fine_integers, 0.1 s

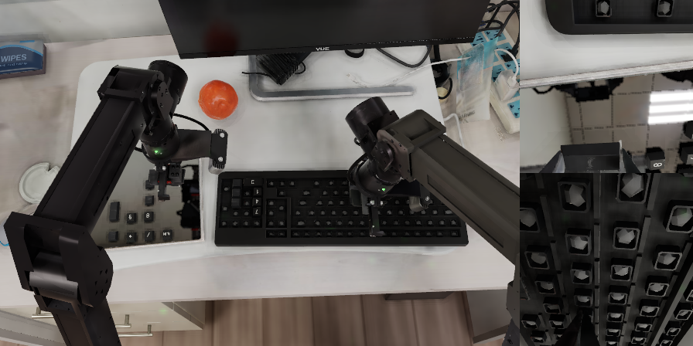R 317 -91 25, 0 24 -97, -100 2 0, 0. L 363 221 63, -7 1 -100, -100 -2 7, 36. Camera 5 7 867, 40 7 -91, 0 -100 -8
31685,-9078,2467,-20697,21138,2583,0,36321,22129,6316,22204,-21695,-875,3630

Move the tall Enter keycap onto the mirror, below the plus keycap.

31509,-8705,1665,-20824,21062,2815,0,36770,25612,6090,22049,-21882,-738,0
